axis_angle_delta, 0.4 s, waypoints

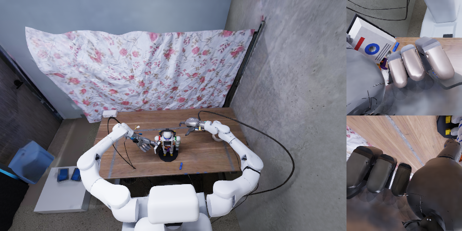R 609 -130 235, 6 34 -94, -90 -39 -20, 84, tips -56 -108 237, -60 -208 243, -20 -140 138, -1 -142 133, 16 -149 128. L 436 102 251, -73 -68 0, 0 0 -100, 73, tips -94 122 213, -98 212 217, -43 152 124, -25 150 119, -8 162 111. Camera -118 13 1284, 65 -4 -76, -6 -100 1

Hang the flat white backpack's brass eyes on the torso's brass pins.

right position: 0.0 0.0 0.0; gripper: 8.6; thumb: 0.0 -0.1 0.0; index: 0.0 0.1 0.0
left position: 0.2 -0.1 -1.2; rotation: 0.43 0.90 0.03 0.4; gripper: 3.0; thumb: 0.0 0.0 0.0; middle: 0.0 0.0 0.0
